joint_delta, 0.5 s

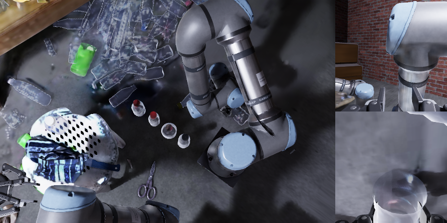R joints -120 -161 -136 -1 79 -20, 70 -479 39, -50 6 -86, -13 -99 0, 57. L joints -65 -120 -64 -180 82 177, 372 215 789, -84 -53 8, -53 85 5, 40. Camera 91 15 1844, 12 -17 -98, -80 -60 0

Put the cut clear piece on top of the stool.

R558718359471566468459 L500500500500500500501
